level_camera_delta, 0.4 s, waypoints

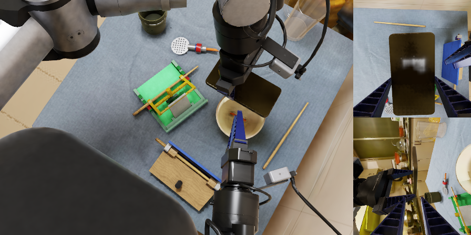R 134 665 114, 17 16 97, -3 99 -16, 30. L 145 673 193, 23 92 -31, -53 -15 -83, 83. Camera 904, 0 99 17, 100 0 0

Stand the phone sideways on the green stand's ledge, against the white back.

R508511538501498500499 L500500500500500500459
